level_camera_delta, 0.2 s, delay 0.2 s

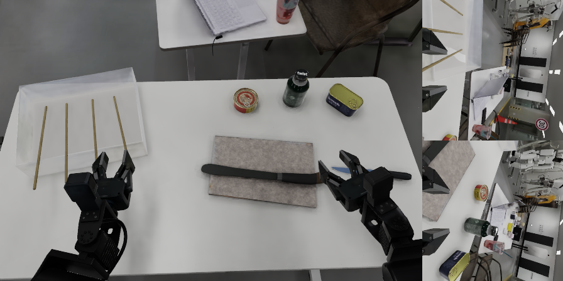R 295 732 337, -33 31 89, 91 -16 39, 51. L -214 690 325, -3 23 97, 99 -11 5, 45. Camera 873, 0 88 47, 100 0 0

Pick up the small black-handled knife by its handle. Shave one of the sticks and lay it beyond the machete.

R539511506482482474499 L501498499478496489499
